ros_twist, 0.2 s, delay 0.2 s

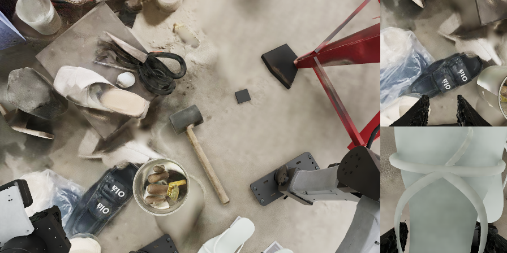R -124 -36 145, 2 -5 -100, 97 23 1, 64. L 203 251 299, 42 -5 -91, -11 -99 1, 27. Camera 147 -1 782, 15 -9 -99, -49 -87 0

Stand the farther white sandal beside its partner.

right_twist: {linear: {x: -0.048, y: -0.005, z: -0.091}, angular: {x: -0.03, y: -0.01, z: 0.05}}
right_gripper: {position: 0.024}
left_twist: {linear: {x: 0.000, y: 0.000, z: 0.000}, angular: {x: 0.00, y: 0.00, z: 0.00}}
left_gripper: {position: 0.028}
